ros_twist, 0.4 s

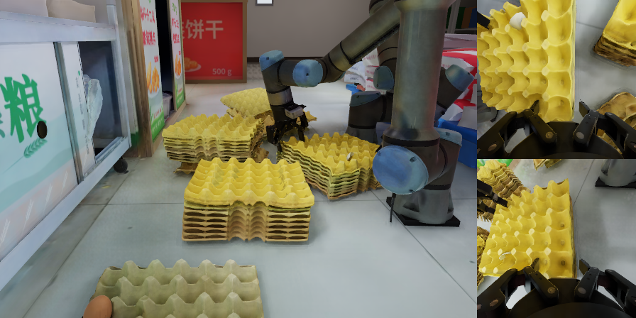R 25 83 89, 49 -15 -86, -80 -47 -37, 88. L 332 29 105, -25 -20 -95, 83 45 -31, 87. Camera 443 1166 453, 6 -94 -33, -100 -6 0

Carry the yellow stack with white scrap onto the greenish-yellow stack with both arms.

right_twist: {linear: {x: 0.001, y: 0.001, z: -0.015}, angular: {x: 0.00, y: 0.00, z: 0.00}}
right_gripper: {position: 0.084}
left_twist: {linear: {x: 0.001, y: 0.001, z: -0.016}, angular: {x: 0.00, y: 0.00, z: 0.00}}
left_gripper: {position: 0.084}
